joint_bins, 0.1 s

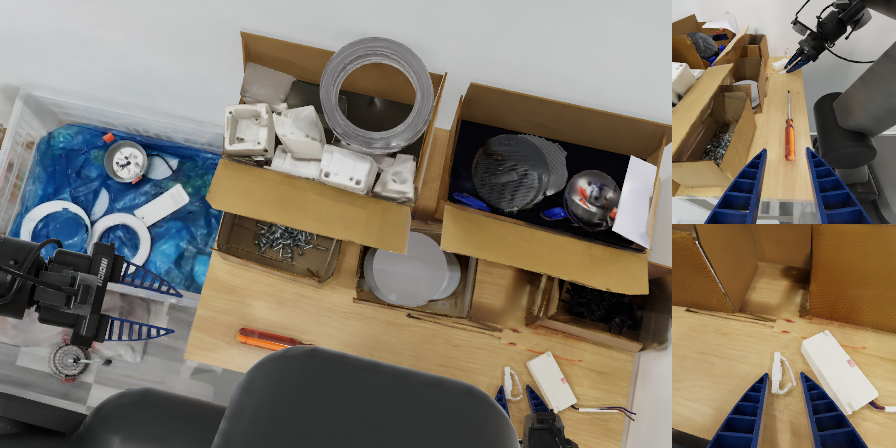R joints 49 -16 7 -106 68 -17 -21, 166 -240 11, 78 21 -59, 25 -97 0, 31. L joints 5 80 -41 -95 -22 -61 50, 165 212 152, 3 -93 -36, -100 -3 0, 38. Camera 120 -5 1146, 19 4 -98, 23 -97 0

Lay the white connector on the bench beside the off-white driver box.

132 127 128 121 133 129 134 79 128 128 128 128 128 128 128 96
